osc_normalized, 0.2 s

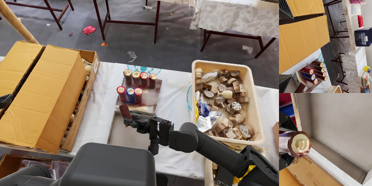R 338 59 113, 31 72 -62, -52 68 53, 42. L 266 435 446, 75 -32 -58, -39 -92 1, 108. Camera 99 -52 923, 44 9 -89, 20 -98 0

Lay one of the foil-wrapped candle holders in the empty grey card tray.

[0.001, 0.002, -0.015, -0.057, -0.130, 0.184, 0.51, 0.000, 0.000, 0.000, 0.000, 0.000, 0.000, -1.00]
